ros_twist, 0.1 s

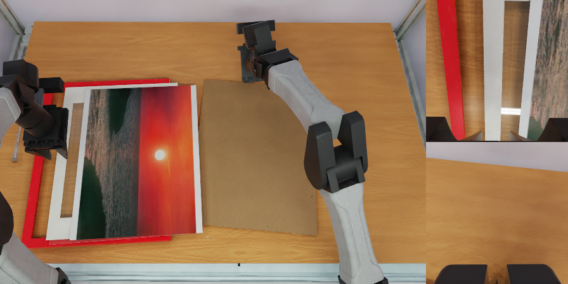R 585 -114 13, 64 8 -77, 12 -99 1, 0. L 320 364 64, 9 0 -100, 6 -100 1, 36. Camera 18 5 843, 40 -1 -92, 0 -100 2

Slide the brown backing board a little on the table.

right_twist: {linear: {x: -0.036, y: 0.020, z: 0.063}, angular: {x: 0.05, y: -0.12, z: -0.01}}
right_gripper: {position: 0.000}
left_twist: {linear: {x: 0.000, y: 0.000, z: 0.000}, angular: {x: 0.00, y: 0.00, z: 0.00}}
left_gripper: {position: 0.036}
